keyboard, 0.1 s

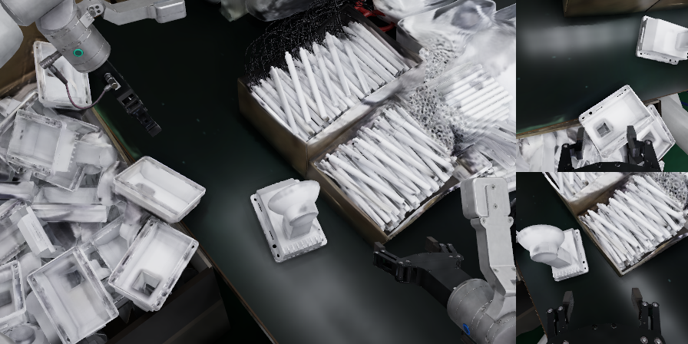R 202 685 207, -25 71 65, 97 19 16, 71. L -179 709 431, 34 93 -13, 51 -31 -80, 52. Camera 882, 0 90 43, 100 0 0

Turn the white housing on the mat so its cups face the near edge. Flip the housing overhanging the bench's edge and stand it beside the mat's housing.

R> a10 f2 w2 k2 q1 l1 L> a4 f4 s4 i2 q2 j1 x1
